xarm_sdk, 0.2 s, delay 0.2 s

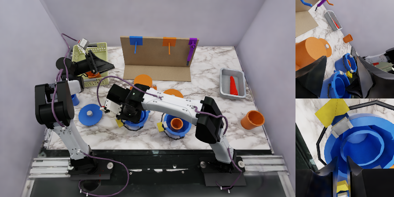R 191 104 116, 7 26 -96, 99 -15 3, 15. L 410 212 245, 36 -93 7, -54 -15 83, 57. Camera -109 44 852, 49 -1 -87, -1 -100 0
right.set_servo_cartesian([190.9, 104.3, 116.2, 178.5, -15.5, 81.7])
right.set_gripper_position(146)
left.set_servo_cartesian([409.8, 211.8, 244.9, 85.2, -33.4, 24.1])
left.set_gripper_position(545)

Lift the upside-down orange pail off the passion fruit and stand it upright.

right.set_servo_cartesian([166.3, 50.2, 155.6, 178.8, -24.3, 73.8])
right.set_gripper_position(134)
left.set_servo_cartesian([416.1, 192.1, 212.3, 90.5, -46.1, 14.0])
left.set_gripper_position(537)
